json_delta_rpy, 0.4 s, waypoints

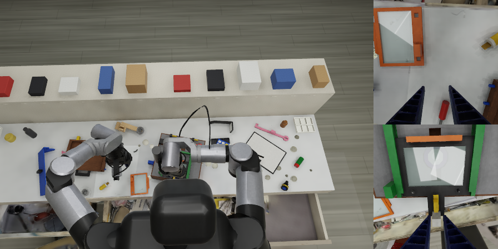R 291 17 125, 0 0 -100, -23 -97 0, 19. L 361 275 69, -26 -3 -96, -8 100 -1, 37. Camera -1 -26 1341, 42 -2 -91, -4 -100 1

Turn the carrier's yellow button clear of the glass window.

{"right": {"position": {"x": 0.2, "y": 2.0, "z": -38.6}, "rotation": {"roll": -0.4, "pitch": -0.1, "yaw": 1.5}, "grip": 0.18}, "left": {"position": {"x": 0.2, "y": -0.2, "z": 0.3}, "rotation": {"roll": 0.0, "pitch": 0.0, "yaw": -0.1}, "grip": 0.35}}
